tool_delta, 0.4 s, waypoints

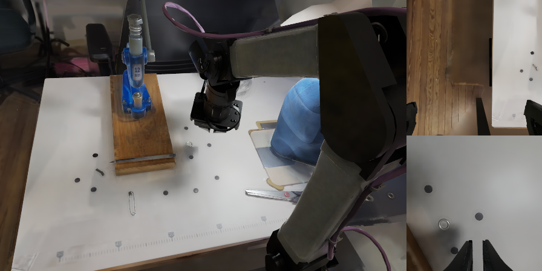R 89 484 460, 6 96 29, 99 -1 -16, 8. L -350 254 266, -13 89 43, 96 1 27, 90. Camera 563, 10 74 66, 99 -14 0

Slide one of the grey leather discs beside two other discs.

R502501529498501507501
